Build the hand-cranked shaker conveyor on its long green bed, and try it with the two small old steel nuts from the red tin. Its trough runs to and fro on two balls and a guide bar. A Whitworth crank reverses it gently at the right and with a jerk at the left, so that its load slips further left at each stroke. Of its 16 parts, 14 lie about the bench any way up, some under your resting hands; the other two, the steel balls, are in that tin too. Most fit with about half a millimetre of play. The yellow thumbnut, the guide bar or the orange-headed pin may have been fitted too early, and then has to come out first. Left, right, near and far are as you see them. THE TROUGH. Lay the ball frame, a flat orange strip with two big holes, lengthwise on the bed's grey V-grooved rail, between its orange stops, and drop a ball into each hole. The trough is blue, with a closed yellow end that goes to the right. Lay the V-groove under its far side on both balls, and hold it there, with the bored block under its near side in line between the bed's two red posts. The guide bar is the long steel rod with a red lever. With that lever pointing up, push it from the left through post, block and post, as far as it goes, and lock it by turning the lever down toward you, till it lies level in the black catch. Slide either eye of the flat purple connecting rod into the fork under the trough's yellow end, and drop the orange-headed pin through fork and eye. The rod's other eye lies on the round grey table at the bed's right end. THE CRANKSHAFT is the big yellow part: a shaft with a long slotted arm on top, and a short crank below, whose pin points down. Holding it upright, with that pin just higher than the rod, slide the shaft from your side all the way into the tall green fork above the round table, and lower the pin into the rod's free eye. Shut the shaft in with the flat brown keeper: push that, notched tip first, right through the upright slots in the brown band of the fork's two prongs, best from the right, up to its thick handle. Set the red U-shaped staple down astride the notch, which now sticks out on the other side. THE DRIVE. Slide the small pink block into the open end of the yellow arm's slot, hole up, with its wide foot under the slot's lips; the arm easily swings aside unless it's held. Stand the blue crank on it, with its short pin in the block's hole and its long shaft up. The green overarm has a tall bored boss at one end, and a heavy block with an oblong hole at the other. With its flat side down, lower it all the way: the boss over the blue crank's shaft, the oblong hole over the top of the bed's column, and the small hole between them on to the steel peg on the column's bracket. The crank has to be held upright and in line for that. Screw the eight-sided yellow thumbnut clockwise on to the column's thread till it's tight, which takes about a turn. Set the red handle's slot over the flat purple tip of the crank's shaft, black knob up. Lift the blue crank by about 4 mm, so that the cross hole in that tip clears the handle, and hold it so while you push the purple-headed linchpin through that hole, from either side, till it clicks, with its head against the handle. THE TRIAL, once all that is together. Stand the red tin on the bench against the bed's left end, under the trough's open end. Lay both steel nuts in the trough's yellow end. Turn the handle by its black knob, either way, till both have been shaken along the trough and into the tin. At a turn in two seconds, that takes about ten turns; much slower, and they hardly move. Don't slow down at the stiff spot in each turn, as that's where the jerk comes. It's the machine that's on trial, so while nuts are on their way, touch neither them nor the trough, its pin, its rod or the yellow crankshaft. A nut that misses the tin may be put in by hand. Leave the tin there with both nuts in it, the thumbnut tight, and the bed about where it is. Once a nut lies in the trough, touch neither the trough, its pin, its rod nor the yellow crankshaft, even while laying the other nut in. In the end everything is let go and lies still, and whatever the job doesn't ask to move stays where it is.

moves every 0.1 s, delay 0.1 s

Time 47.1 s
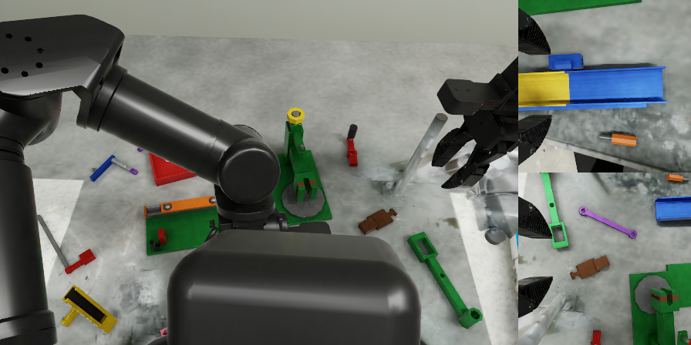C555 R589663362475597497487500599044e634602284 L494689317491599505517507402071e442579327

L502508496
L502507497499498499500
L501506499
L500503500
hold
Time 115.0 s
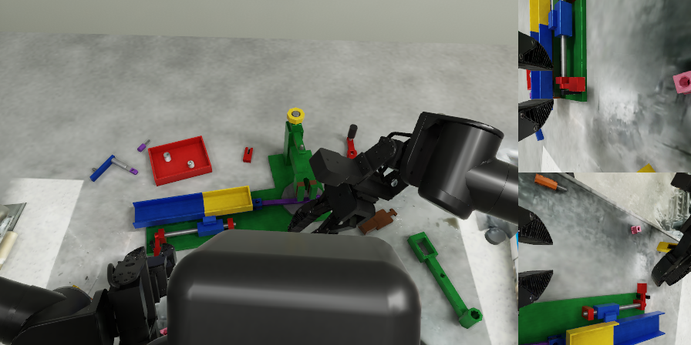C555 R520685336436576484477501597029e626619294 L452690336487572568402501480034e385607291

R511539472498504510500e518516463
R512538466498504511500e517513461
R514535461498505511500e517508459
R517531456497506509500e516502460
R517524453497505508500e514497463
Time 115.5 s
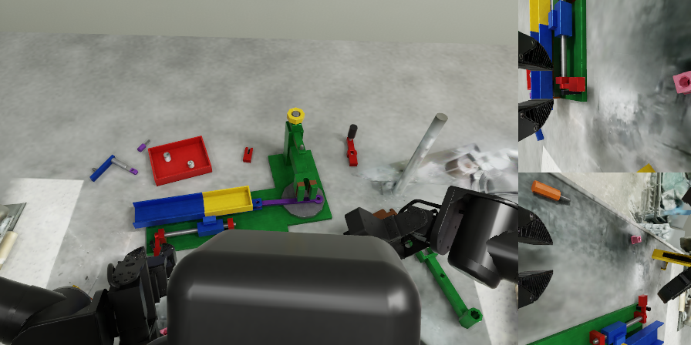C555 R524699323423563489484498599029e633625278 L452690336487572568402501480034e385607291

R515517453497504508500e512493467
R513511456497503508500e509492473
R513507462497503506500e507491478
R511505471497503503500e505491484
R506503482e503494491
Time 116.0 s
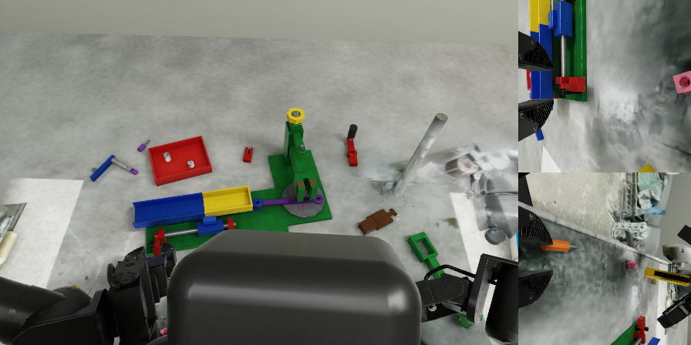C555 R531705301414551493491500600029e638621263 L452690336487572568402501480034e385607291

R501501492e501498497
R500500498
hold
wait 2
R494501499
R488501499
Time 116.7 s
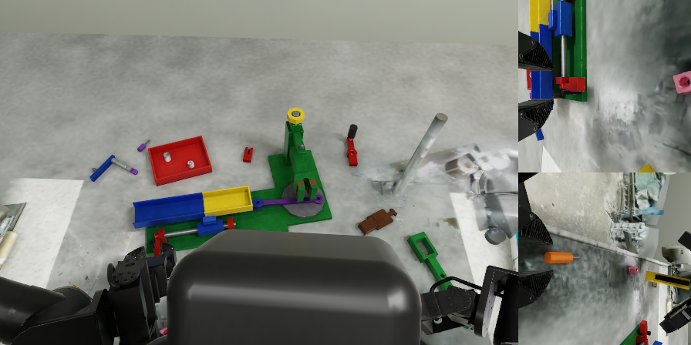C555 R531706299414551493492500600029e638621262 L452690336487572568402501480034e385607291

R484501498
R486501498
R487502498
R486503498
R485504498
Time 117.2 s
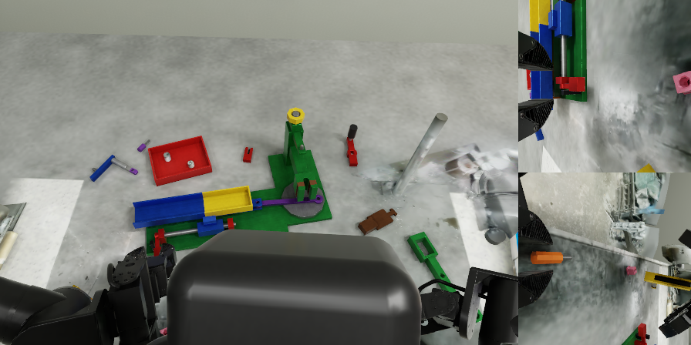C555 R525707298414551493492500600029e637624263 L452690336487572568402501480034e385607291

R488503498500500501500
R489504498
R489506498
R492505499
R497503500500500500477
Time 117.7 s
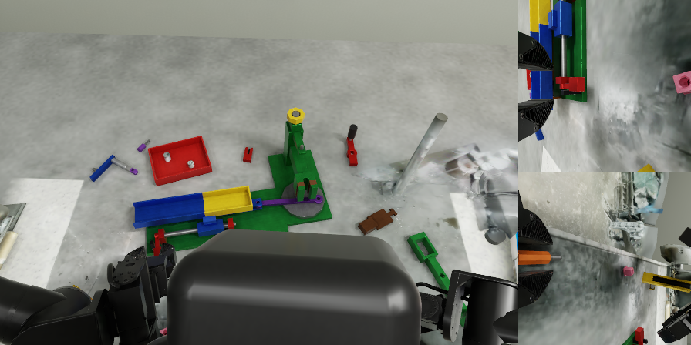C555 R519708298414550493492500600029e635628265 L452690336487572568402501480034e385607291

R500502500500500500477
R501502500500500500483
R500502500500500500492
R500501500499500500492
R501501499499500500492
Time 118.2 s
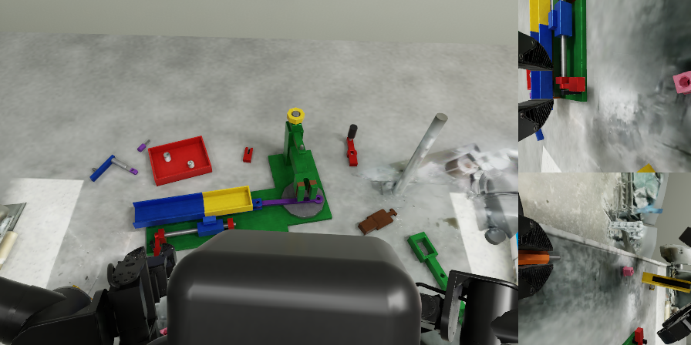C555 R518709298414550493492500600016e635629265 L452690336487572568402501480034e385607291

R501493500
R501484500
R499471501
R498464501
R498476502
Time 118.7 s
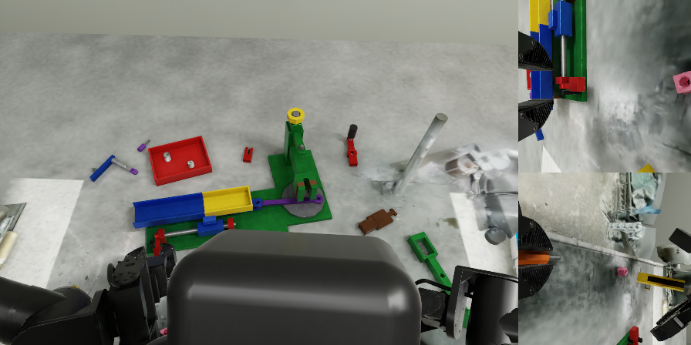C555 R519702297414550492492502600016e636625264 L452690336487572568402501480034e385607291

R499490501
R500497501
R499497501
R499497501
R499497500
R499498500
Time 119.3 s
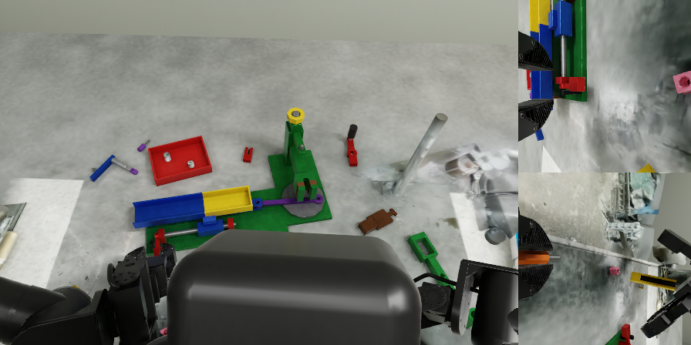C555 R519698298414550492492501600016e637623264 L452690336487572568402501480034e385607291

hold
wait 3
R500500501501500500490e500500500
R499501505503500500490e499501501
R498503512507500499490e498503504
R497505518510500499490e497505506
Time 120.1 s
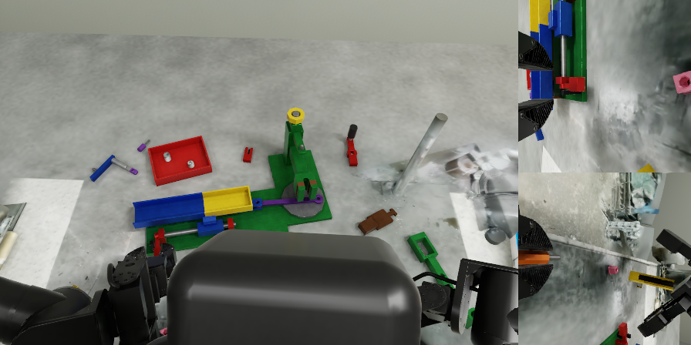C555 R518698299414550494492497600016e637623264 L452690336487572568402501480034e385607291

R497506523512499499490e496506508
R495506528515499498490e495508510
R493504533518499498490e495508512
R492501536520498499490e494508514
R490499540523497499490e492508516
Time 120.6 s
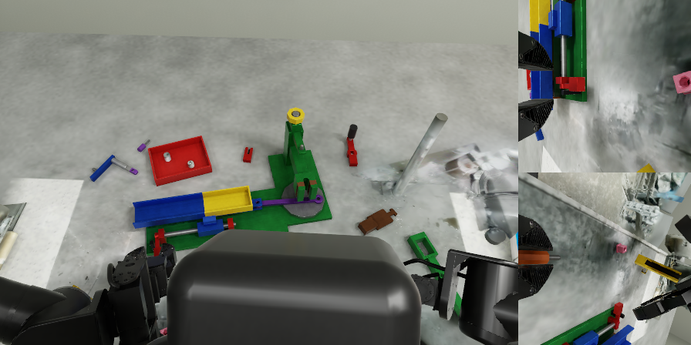C555 R516700313415553506489471595016e635626269 L452690336487572568402501480034e385607291

R488496542525497499490e491508519
R485492542526496500490e490507521
R483489542528494500490e489506523
R480485542530493500490e487505525
R478480539531491500490e486503527
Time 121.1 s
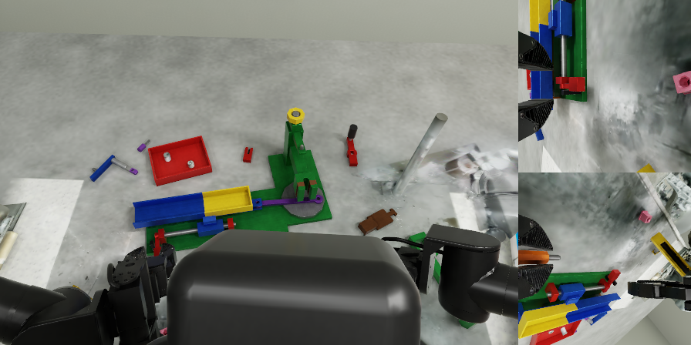C555 R508695337415546526480427565016e630629281 L452690336487572568402501480034e385607291

R476477535531490500490e485500528
R474475531532488501490e484498529
R473475524532486500490e483495530
R473476519532485499490e482492530
R473476514532483499490e481489530
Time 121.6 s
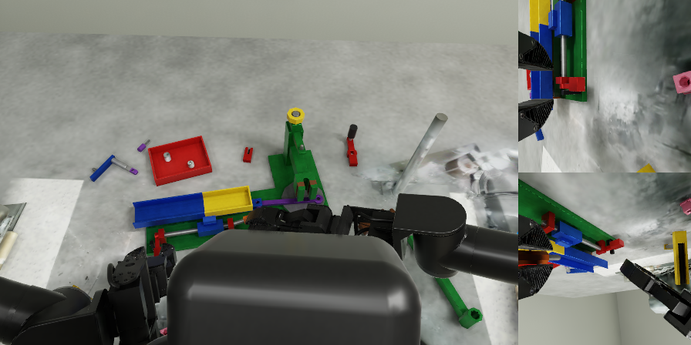C555 R496684350409532528472405515016e623629293 L452690336487572568402501480034e385607291

R474480509532481498490e480486530
R477484505531480496490e479483529
R480489502530479495490e479481527
R484494501530478494490e478479526
R489500500528478492490e478477524
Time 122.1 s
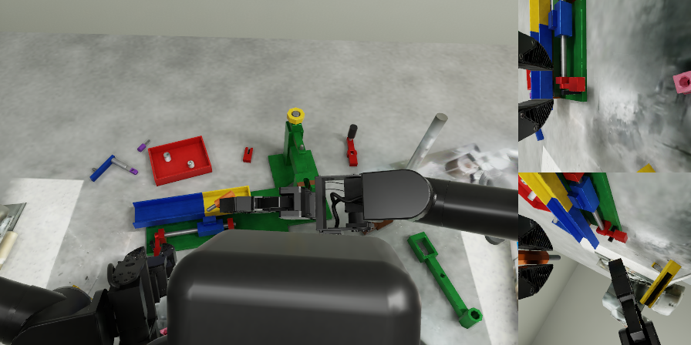C555 R484675352404526509473417451016e613621308 L452690336487572568402501480034e385607291

R494503501527478490490e479475522
R500507504526479489490e479474519
R505509508524479488490e479473517
R510512511522480486490e479473515
R514511517521482485490e479473513
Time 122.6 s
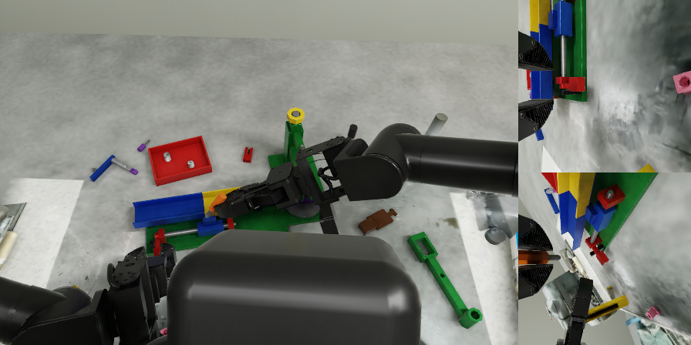C555 R483678353412546488488454412016e603609318 L452690336487572568402501480034e385607291

R518510520520483485490e481473510
R520508523518485485490e482474508
R522506525516487485490e483476506
R522503526515489485490e485478504
R522501526514490486490e487480503
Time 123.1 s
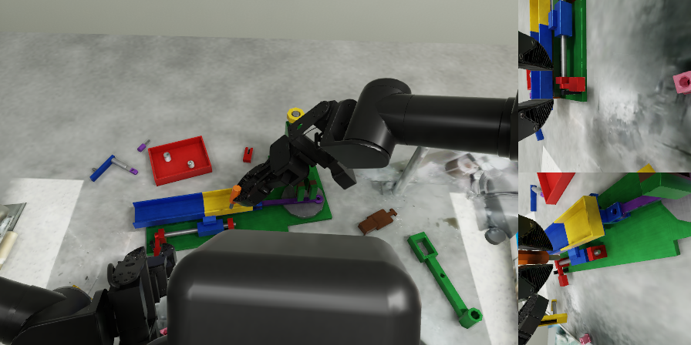C555 R494683364435575485508487401016e593596323 L452690336487572568402501480034e385607291

R520498523512492488490e488483502
R518498521509494490490e490485501
R515497518507495491490e491489501
R511498514506497493490e493492501
R506498508503498497490e497495500
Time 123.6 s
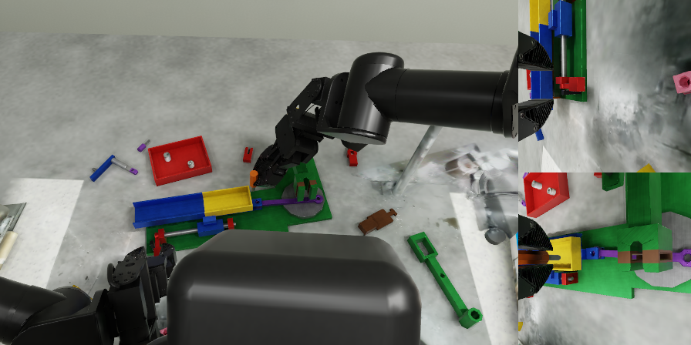C555 R502682372450586490518499402016e589589324 L452690336487572568402501480034e385607291

R503500503e498498500
R502501502
hold
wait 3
R501506500
R501511500
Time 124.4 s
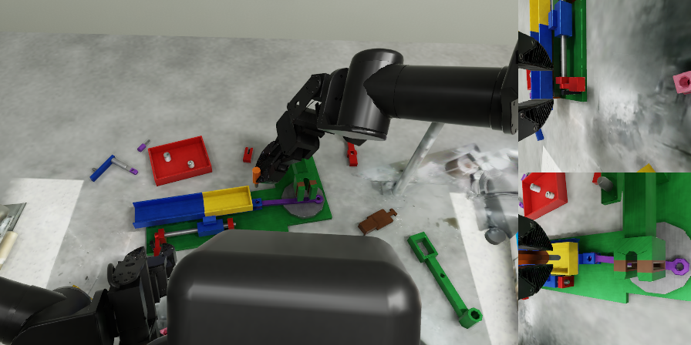C555 R503682374451587491519501402016e588588324 L452690336487572568402501480034e385607291

R501514499
R500514499
R500509500
R501509500
R501509500
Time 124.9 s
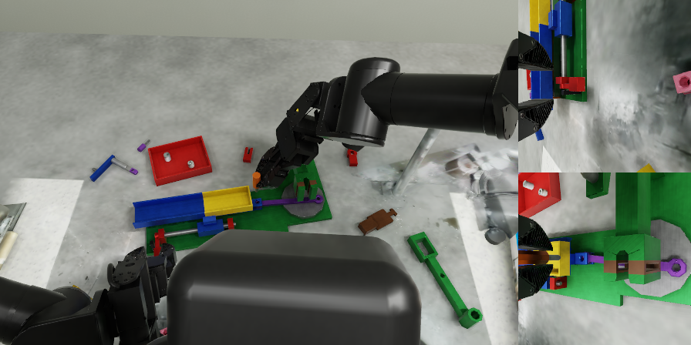C555 R503686374451587491519501402016e587591325 L452690336487572568402501480034e385607291

R501510499
R500509499
R500509500
R500508499
R501507499
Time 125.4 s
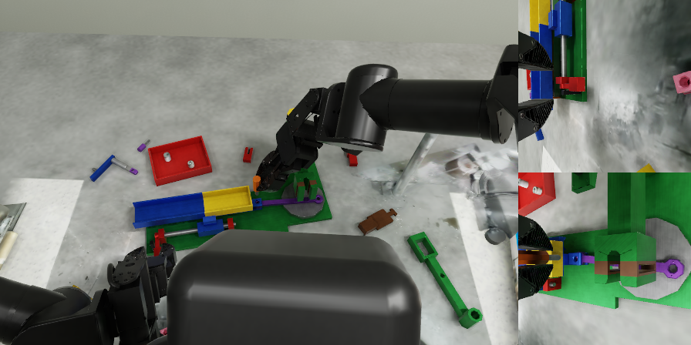C555 R503690374451587491519501402016e587593325 L452690336487572568402501480034e385607291

R501507499
R501507500
R500505500
R500504500
R500504500
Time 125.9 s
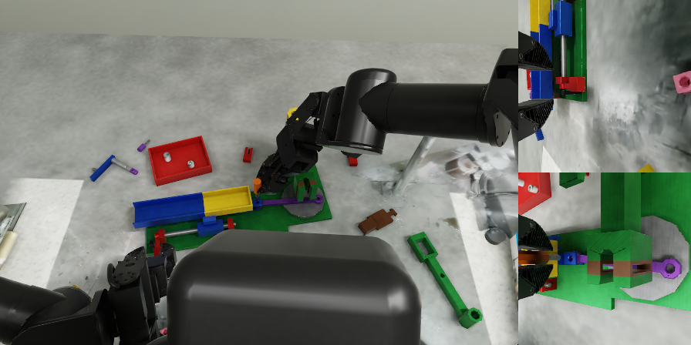C555 R504692374451587491519500402016e587594325 L452690336487572568402501480034e385607291

R500505500
R500505499
R501505499
R501505499
R501505500
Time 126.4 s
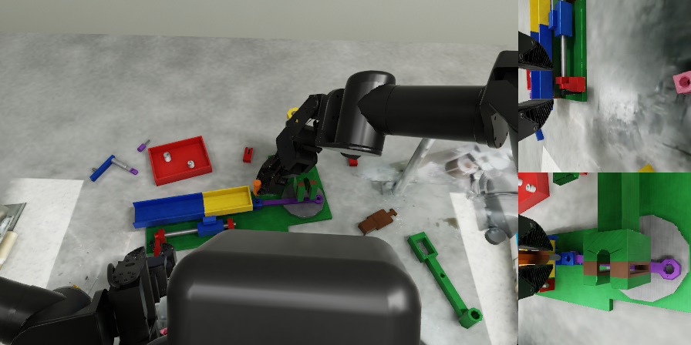C555 R504693374451587491519501402016e586595325 L452690336487572568402501480034e385607291

R500504500
R500504500
R500504499e502508500
R501505499e503508500
R499504498
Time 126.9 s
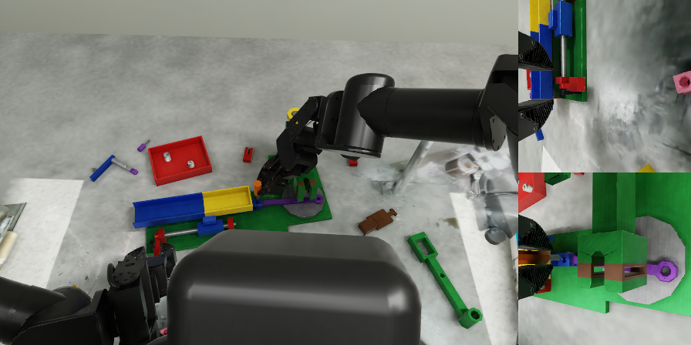C555 R504695374452587491519501402016e586597325 L452690336487572568402501480034e385607291

R499504498
R500502499
hold
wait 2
R500502500
R500503500
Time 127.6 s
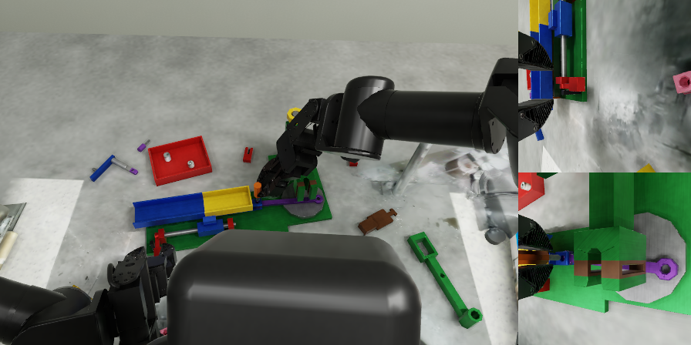C555 R504696374451587491519500402016e587598325 L452690336487572568402501480034e385607291

R500503500
R500503500
R500503500
R500503500
R500502500
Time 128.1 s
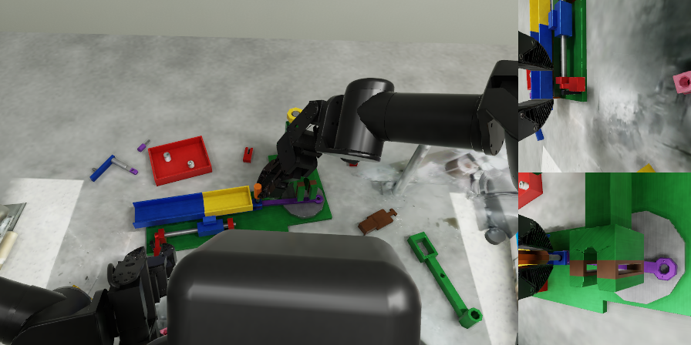C555 R504697374451587491519500402016e587598325 L452690336487572568402501480034e385607291

R500503500
R500503500
R500504500
R500504500
R500504500
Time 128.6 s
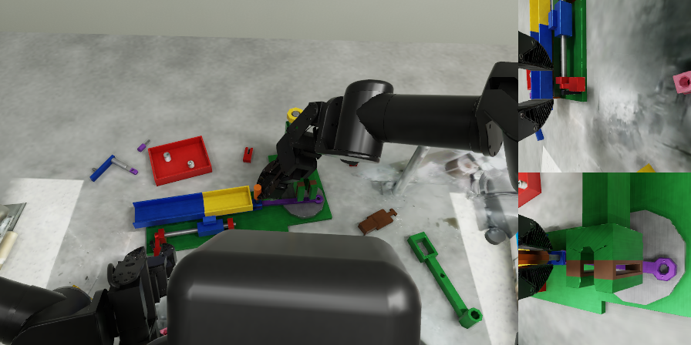C555 R504698374451587491519500402016e587599326 L452690336487572568402501480034e385607291

R500503500
R500503500
R500504500
R500504500
R500504500
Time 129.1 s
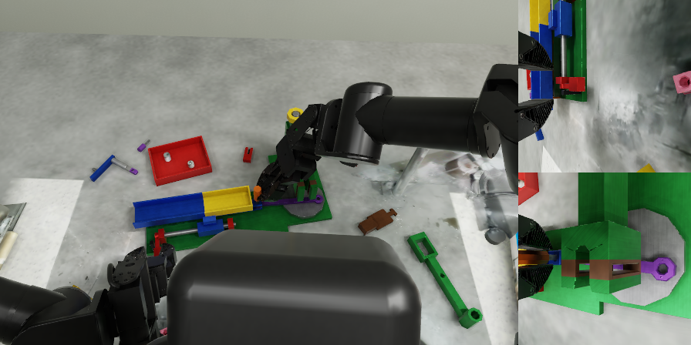C555 R504699374451587491519500402016e586600326 L452690336487572568402501480034e385607291

R500503500
R500504500
R500504500
R501504500
R501502500e502506499
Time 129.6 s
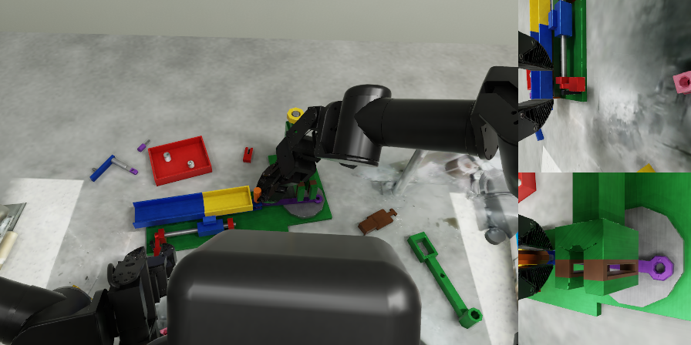C555 R504700373451587491519500402016e586601326 L452690336487572568402501480034e385607291

R500502500e502506499
R499502500
R499503500
R500503500
R500503500
